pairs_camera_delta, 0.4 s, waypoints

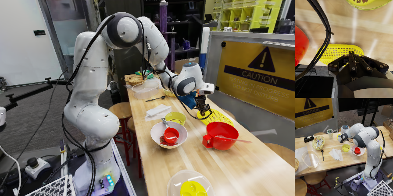R 340 97 892, 38 77 52, -31 -42 85, 6. Camera 551, -6 -88 -47

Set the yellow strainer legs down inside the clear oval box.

position x=-22 y=-96 z=-42 rotation rx=+1.8 ry=-0.1 rz=+3.0 grip=-6
